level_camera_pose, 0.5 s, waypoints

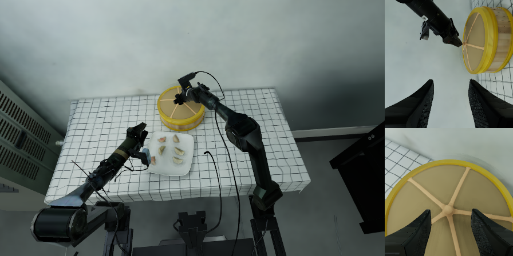R -65 763 697, -38 72 58, 83 -1 56, 50. L -213 697 455, 44 12 89, -5 99 -11, 41. Camera 916, -1 83 55, 100 2 0
R484691424462572558583499556050 L447674364544512589495599489041

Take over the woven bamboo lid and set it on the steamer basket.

R486678420461571558583500556074 L447674364544512589495599489042
